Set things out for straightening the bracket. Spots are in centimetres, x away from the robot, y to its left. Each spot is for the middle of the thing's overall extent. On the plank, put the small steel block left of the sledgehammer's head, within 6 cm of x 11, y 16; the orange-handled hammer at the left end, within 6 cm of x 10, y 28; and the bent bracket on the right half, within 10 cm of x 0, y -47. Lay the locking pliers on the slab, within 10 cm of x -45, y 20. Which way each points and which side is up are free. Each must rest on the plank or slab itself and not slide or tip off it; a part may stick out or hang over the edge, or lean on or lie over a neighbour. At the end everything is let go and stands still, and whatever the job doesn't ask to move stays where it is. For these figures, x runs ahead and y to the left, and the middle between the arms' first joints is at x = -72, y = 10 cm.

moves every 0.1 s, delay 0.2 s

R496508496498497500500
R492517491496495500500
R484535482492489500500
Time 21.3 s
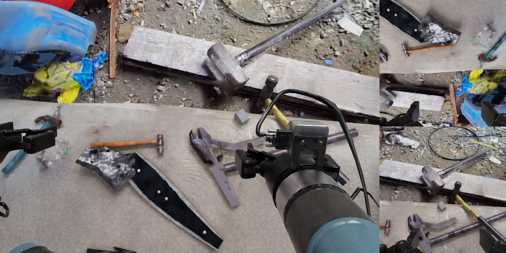C575 R537627272503588548600500495087 L418630282503589545400499509087

R476550474489484500500
R468568465485478499500
R462581458483473499500
R458591453481470497500
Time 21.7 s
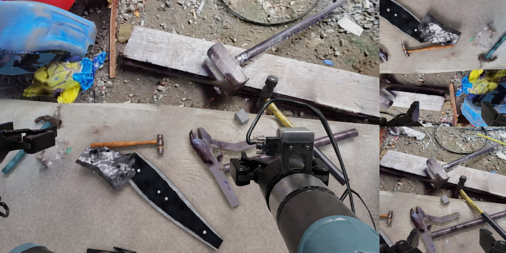C575 R533636268499591542600499505087 L418630282503589545400499509087

R456596449480469496500
R455599448480468494500
R455600447479468493500
R455600447480468492500
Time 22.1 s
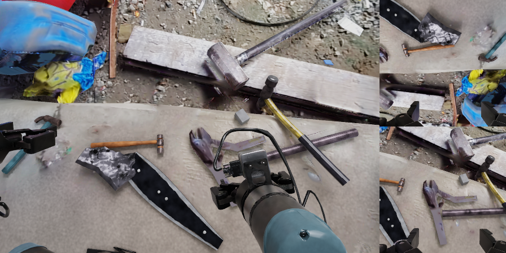C575 R523658256493596526596499529087 L418630282503589545400499509087

R455600447480467490500
R456599447481467489500
R457599447482467488500
R461592450484470488500
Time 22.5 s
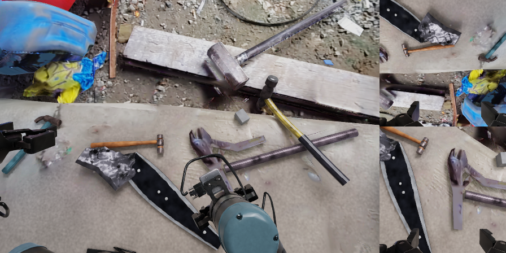C575 R512682244495600508584500554087 L418630282503589545400499509087

R464585455486473488500
R472568463489478490500
R478554471492483491500
R486535481495488494500
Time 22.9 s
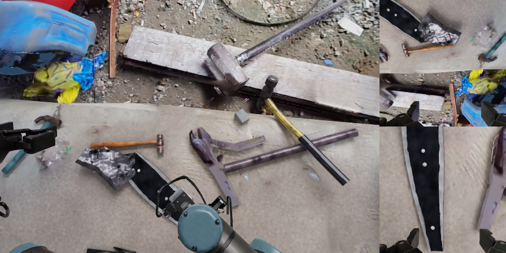C575 R502704232505600495568500573087 L418630282503589545400499509087

R491521488497493496500
R495511493499496498500
R498506497
R499503498
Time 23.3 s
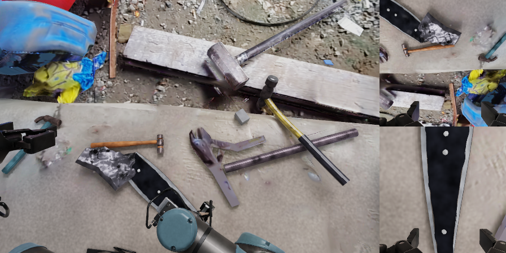C575 R499712228511599492561500579087 L418630282503589545400499509087

hold
hold
hold
hold
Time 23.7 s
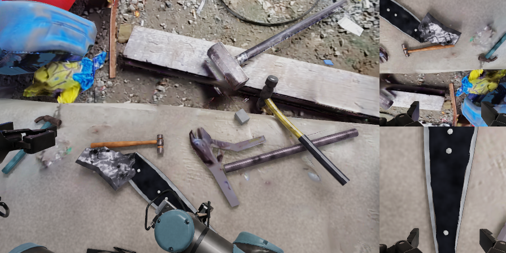C575 R499713227511599492560500580087 L418630282503589545400499509087

hold
R499508501
R499516501
R498531501500501500500
R498543501
R499543501
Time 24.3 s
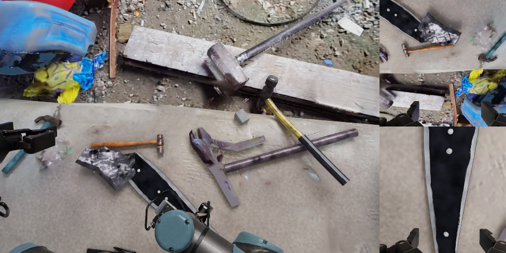C575 R498715227511599492561500580087 L418630282503589545400499509087

R500540500
R501531500
R501524499
R501515499
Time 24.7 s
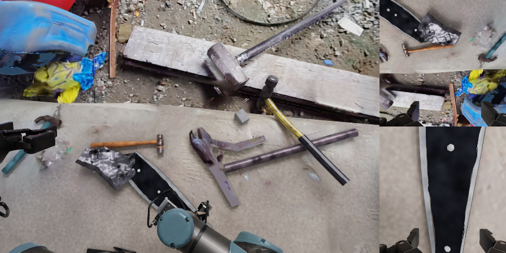C575 R498725228511599492561500579087 L418630282503589545400499509087

R501509499
R500505500499500500460
R500502500499500500460
R500500500499500500460
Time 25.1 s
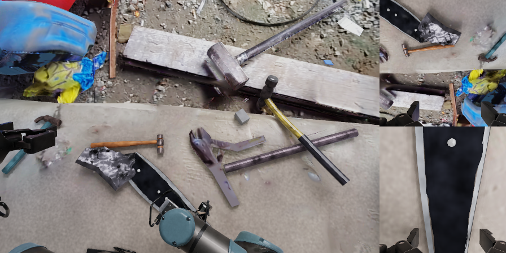C575 R498728227511599492561500579087 L418630282503589545400499509087

hold
R500498500500500500460
R499498500500500500460
R499491500501500501460
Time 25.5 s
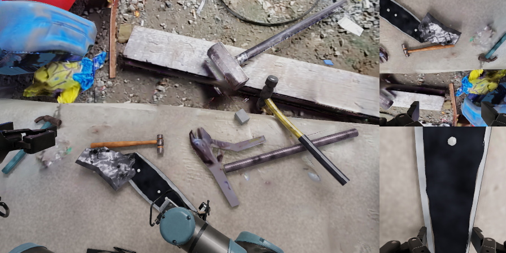C575 R498729227511599491561500579067 L418630282503589545400499509087

R499485500502500502460
R499474501504500505490
R500464502506500507490
R501459504509499510490
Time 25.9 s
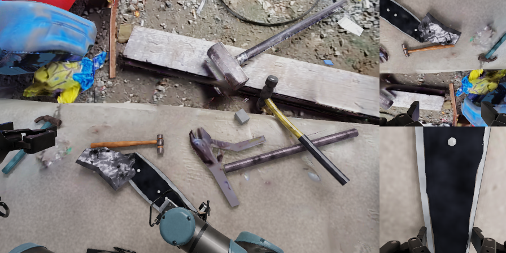C575 R498726227510599492561500579067 L418630282503589545400499509087

R503457506511499513490
R506458511514497517490
R509459515516495521490
R512460519518494524490
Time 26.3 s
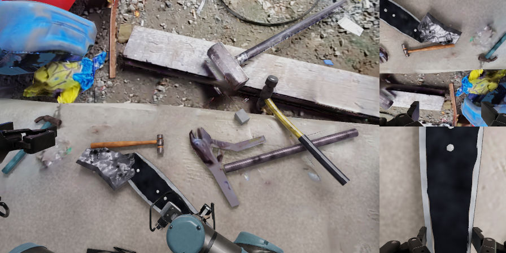C575 R498716228501600499561500580067 L418630282503589545400499509087

R514460522520492526490
R516460524521492528490
R517460526522491530490
R516458525521492529490
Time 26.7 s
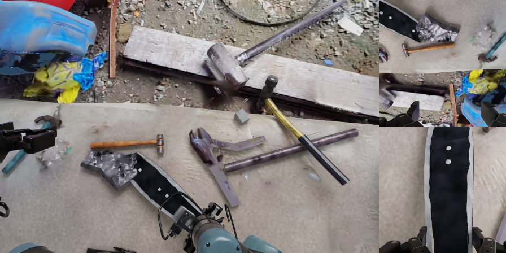C575 R501707233480597512556501583067 L418630282503589545400499509087

R515457524520492528490
R514454522518493526490
R512452520517494524490
R510455517514495521490
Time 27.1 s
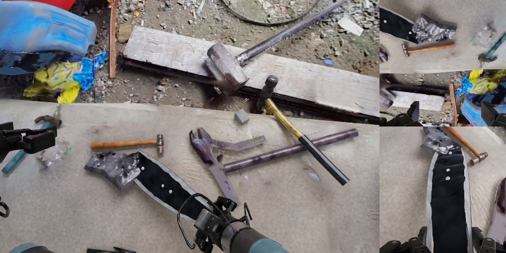C575 R504697238456586524550502587066 L418630282503589545400499509087

R508461514512496517490
R506472510508498512490
R503481507506498507490
R502490504503499504490
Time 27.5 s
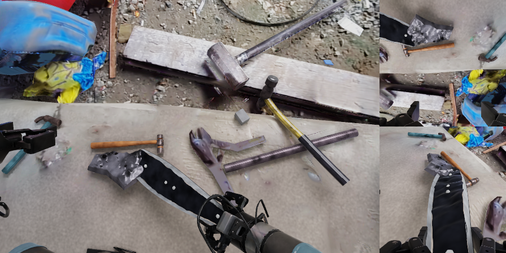C575 R506687242441575530546501589066 L418630282503589545400499509087

R500495502
R500497501
hold
hold
